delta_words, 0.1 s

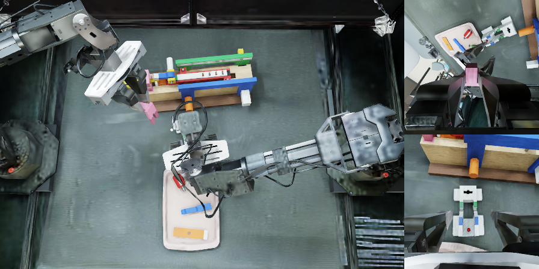R -11 890 213, -8 80 60, 98 -4 19, 56. L -116 704 246, 34 85 -40, 41 25 88, 15. Camera 993, 1 97 25, 100 -1 0

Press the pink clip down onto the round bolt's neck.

R left 3 down 23 tipnear 6 tipleft 1 open 1 L right 2 up 6 away 19 tipaway 5 cw 5 tipright 2 close 15
